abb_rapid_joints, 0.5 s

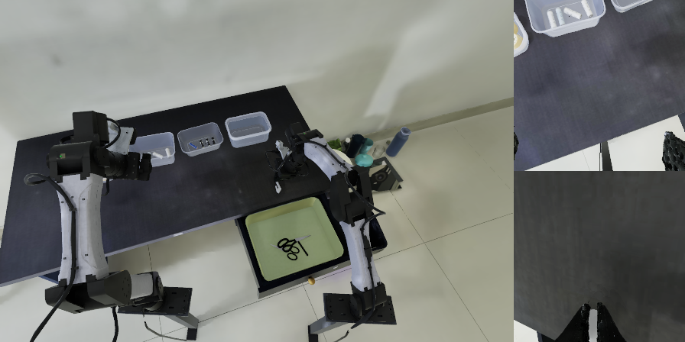R joints 22 139 118 -63 -26 4, 433 -59 36, -7 44 -89, 31 -84 -44, 8. L joints 12 76 100 -83 6 11, 278 352 316, 51 0 -86, -2 -100 -1, 94. Camera -138 17 960, 55 0 -84, 3 -100 2
T_ROB_R: MoveAbsJ [21.5,138.8,118.4,-63.2,-26.0,3.6], vmax, fine, tool0;
T_ROB_R: g_MoveTo 7.6;
T_ROB_L: MoveAbsJ [11.9,76.4,99.6,-83.0,6.1,11.0], vmax, fine, tool0;
T_ROB_L: g_MoveTo 94.0;

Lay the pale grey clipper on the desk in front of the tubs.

T_ROB_R: MoveAbsJ [21.2,141.6,118.2,-61.9,-29.5,1.9], vmax, fine, tool0;
T_ROB_R: g_MoveTo 2.1;
